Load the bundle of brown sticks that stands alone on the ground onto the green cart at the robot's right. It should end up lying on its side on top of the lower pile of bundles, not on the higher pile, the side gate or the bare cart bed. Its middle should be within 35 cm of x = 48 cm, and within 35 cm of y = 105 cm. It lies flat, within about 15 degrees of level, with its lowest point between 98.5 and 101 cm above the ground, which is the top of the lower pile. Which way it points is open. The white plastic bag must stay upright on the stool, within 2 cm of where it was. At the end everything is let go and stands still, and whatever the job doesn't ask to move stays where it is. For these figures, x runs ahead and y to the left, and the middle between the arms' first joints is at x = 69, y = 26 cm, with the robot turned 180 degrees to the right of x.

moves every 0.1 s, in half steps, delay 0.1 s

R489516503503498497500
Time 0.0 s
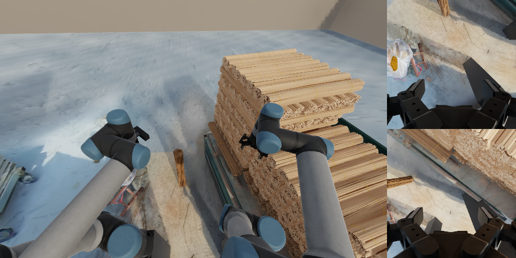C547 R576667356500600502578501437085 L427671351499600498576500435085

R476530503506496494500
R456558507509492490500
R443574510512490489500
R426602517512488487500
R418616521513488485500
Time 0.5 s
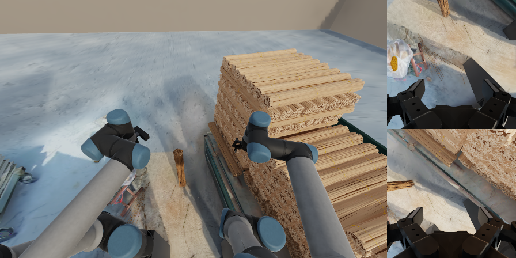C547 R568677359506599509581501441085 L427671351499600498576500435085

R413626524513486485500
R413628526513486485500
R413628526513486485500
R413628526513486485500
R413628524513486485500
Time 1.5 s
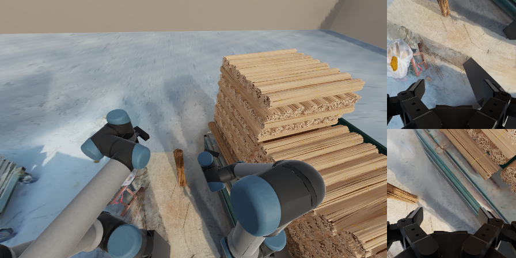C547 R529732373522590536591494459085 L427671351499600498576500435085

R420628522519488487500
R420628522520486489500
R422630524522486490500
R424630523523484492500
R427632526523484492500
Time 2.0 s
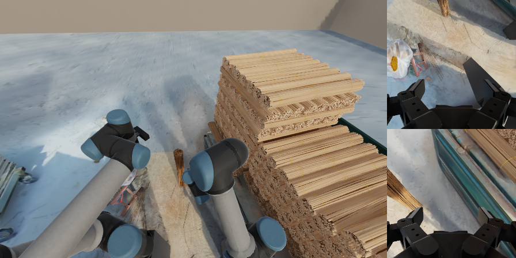C547 R510761379525581553594492468085 L427671351499600498576500435085

R430632524523484494500
R431634527525484495500
R433634528526482497500
R436636531526482497500
R439636529523482499500
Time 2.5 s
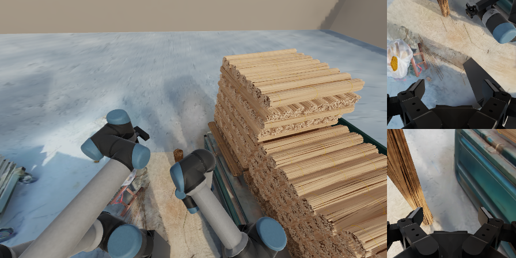C547 R494791386519567572598495479085 L427671351499600498576500435085

R442636532525482499500
R442636532525482499500
R443636537527482500500
R445636537527482500500
R453624538525482501500
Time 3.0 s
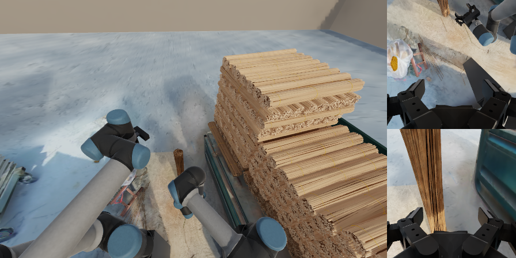C547 R478824396506548587600499494085 L427671351499600498576500435085

R460612536521484500500
R469590532516486501500
R474578530515490500500
R485556523510492501500
R491542516506494500500
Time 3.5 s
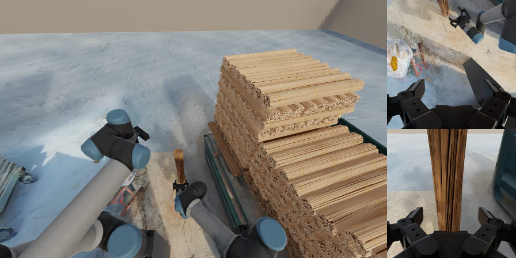C547 R471842403497536593600500503085 L427671351499600498576500435085

R500522508
R501512502
R504506499
R502506499
R502506499
R502504499
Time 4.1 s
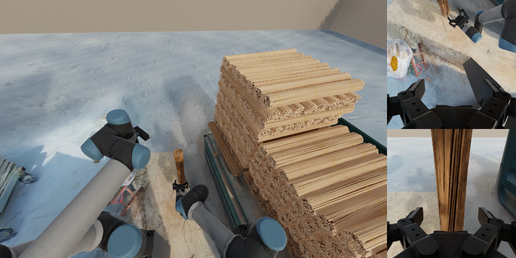C547 R470846405495534594600500506085 L427671351499600498576500435085

hold
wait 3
R499500523
R499500546
R497500579
R496500595
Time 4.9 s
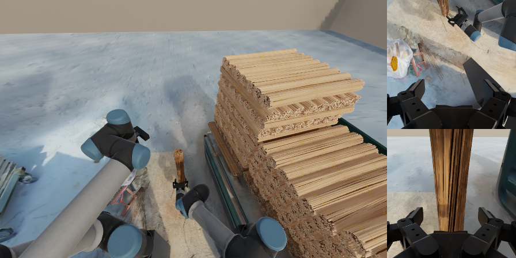C547 R470846410495534594600500506085 L427671351499600498576500435085

R495500597
R496500587
R497500566
R498500554
R498500535
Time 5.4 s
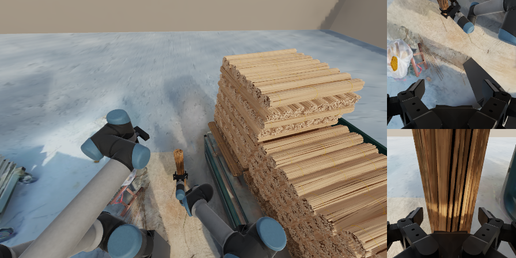C547 R469846429495534594600500506085 L427671351499600498576500435085

R498500527
R498500512500500500460
R500500506500500500460
R500500500500500500460
R500500500500500500460
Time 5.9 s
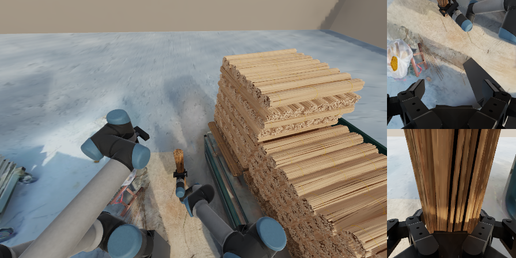C547 R469847433495534594600500506069 L427671351499600498576500435085

R500500500500500500460
R500500500500500500460
R498482499500502500490
R497466497
R496430493497506495490
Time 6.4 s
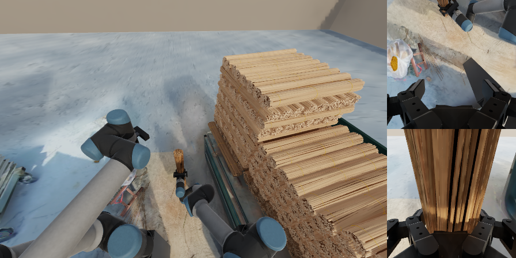C547 R469845433496535593600499505069 L427671351499600498576500435085

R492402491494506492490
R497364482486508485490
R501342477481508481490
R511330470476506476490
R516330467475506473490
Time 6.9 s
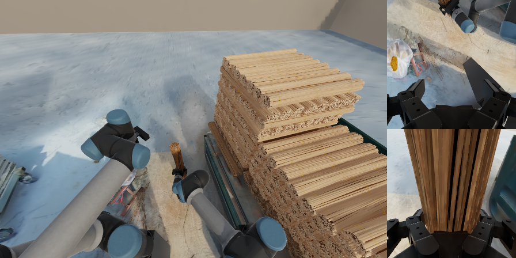C547 R471824428505546588599488501067 L427671351499600498576500435085

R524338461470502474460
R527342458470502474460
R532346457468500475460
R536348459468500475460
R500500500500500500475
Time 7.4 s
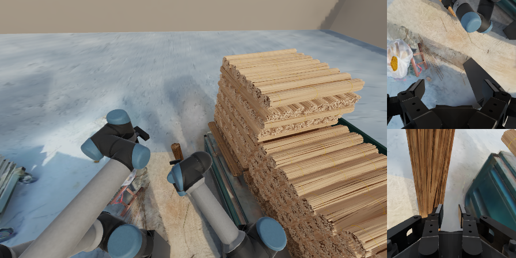C547 R479786417520566573594465505010 L427671351499600498576500435085

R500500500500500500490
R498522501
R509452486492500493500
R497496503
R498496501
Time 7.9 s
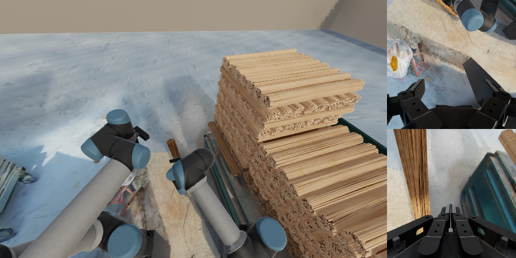C547 R479787417520566572594465505001 L427671351499600498576500435085

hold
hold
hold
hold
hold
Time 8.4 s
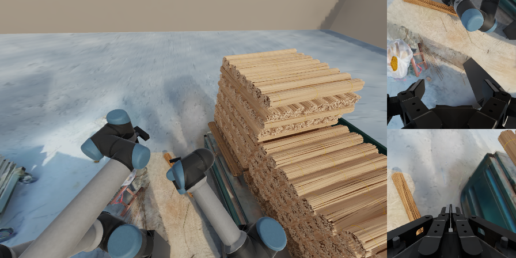C547 R479786417520566573594465505001 L427671351499600498576500435085

hold
hold
hold
hold
R502516499496498501540
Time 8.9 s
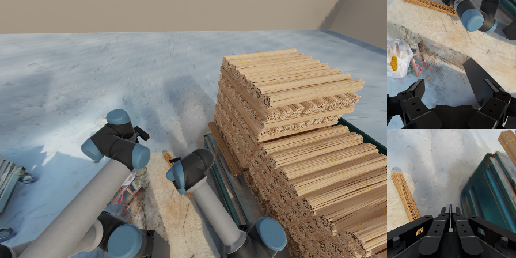C547 R479786417520566573594465505001 L427671351499600498576500435085

R504536495494496500540
R509568490487494500540
R514590488484492499540
R520620483475490499540
R523638480473488498540
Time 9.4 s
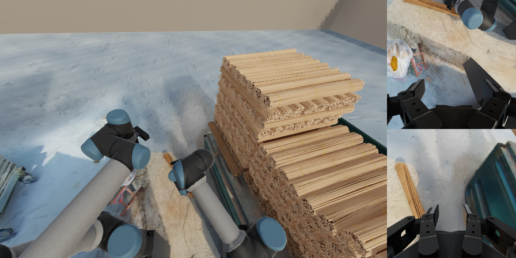C547 R480798416517571568593466512044 L427671351499600498576500435085

R525648479471488498535
R526648477473488498523
R526648477473486500512
R527648475473486500500
R527646475471486499500
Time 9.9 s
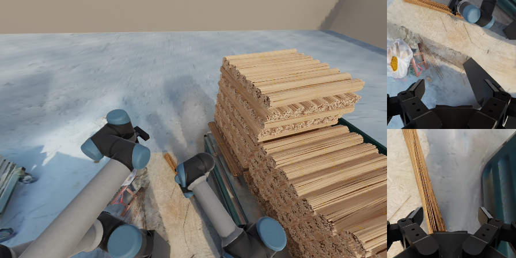C547 R484830411511584553591470528084 L427671351499600498576500435085

R527648475471488499500
R527648473472486502500
R529648473472486502500
R530646471474486503500
R530646470473486500500
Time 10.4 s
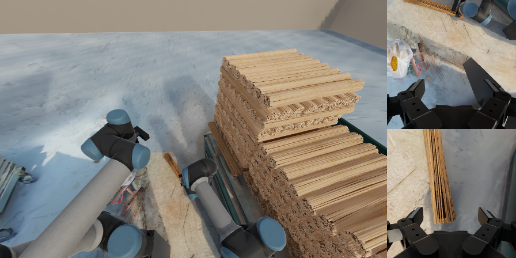C547 R489862406505593535587479544084 L427671351499600498576500435085

R528632471477488501500
R525620474479488502500
R522596477482492503500
R519584479485492502500
R515560484489494501500
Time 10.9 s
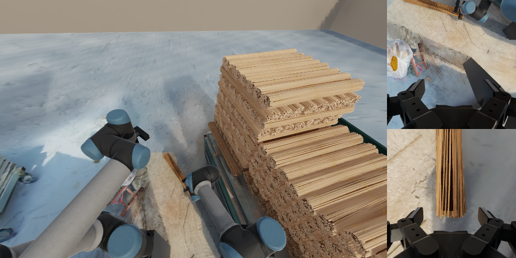C547 R493889401501598520583488555084 L427671351499600498576500435085

R512546487491496501500
R509524490494498500500
R509514492
R506506495
R506504495
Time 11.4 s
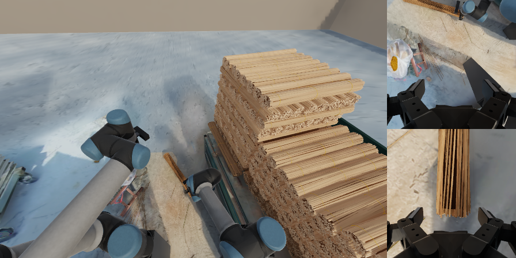C547 R495896399500599516581491557084 L427671351499600498576500435085

R506504495
R504504495
R502502499
hold
hold
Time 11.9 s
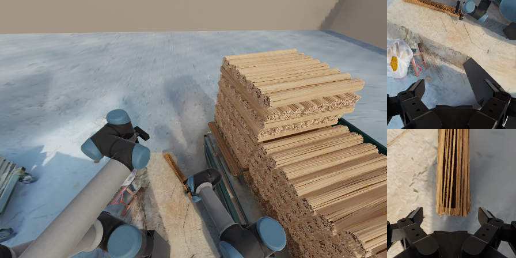C547 R495896399500599515582491557084 L427671351499600498576500435085

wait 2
R504520501
R509540505
R510568509
R509582513500502500500
R505582512
R502572513
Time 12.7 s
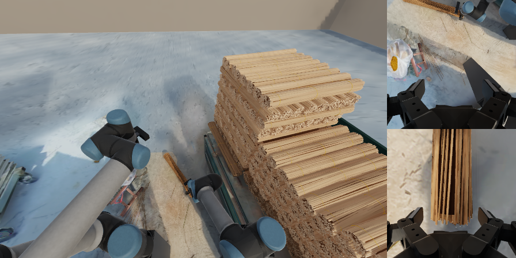C547 R497908400500599515582491557084 L427671351499600498576500435085

R501558511
R501550509
R500540506
R500536506
R501528504
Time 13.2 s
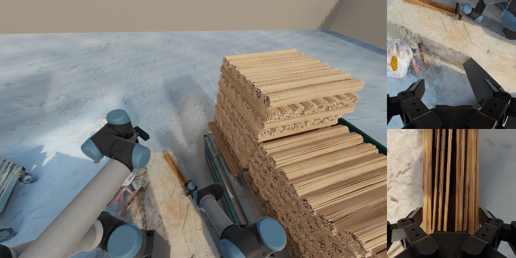C547 R497921402500599515582491557084 L427671351499600498576500435085

R501520502
R499508502500500500460
R499502502500500500460
R499496502500500500460
R499494502500500500460
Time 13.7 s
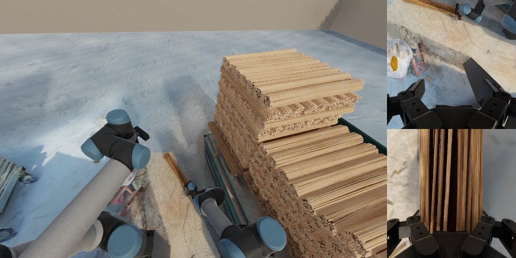C547 R497924403500599515582491557067 L427671351499600498576500435085

R499492502500500500460
R498490506502500501460
R497490510502500501460
R496490511
R496490513
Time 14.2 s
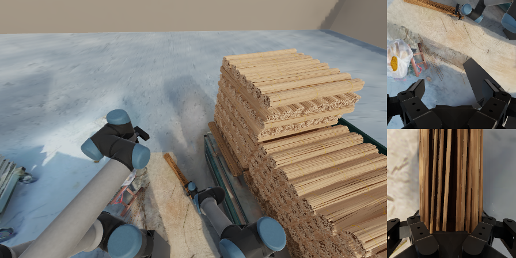C547 R498924401501599514582491557067 L427671351499600498576500435085

R496490513
R496490513
R496492511
R498494508
R498496506
